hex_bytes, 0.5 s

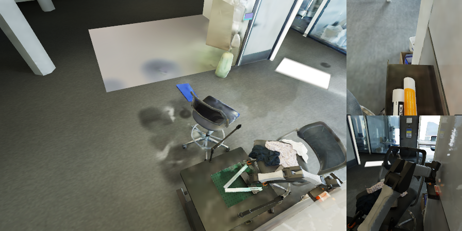R 1328 1531 497, 79 53 29, 38 -5 -93, 29. Camera 1658, 0 76 65, 100 0 0

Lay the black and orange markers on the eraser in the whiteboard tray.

83F80275B7EE78282CB26
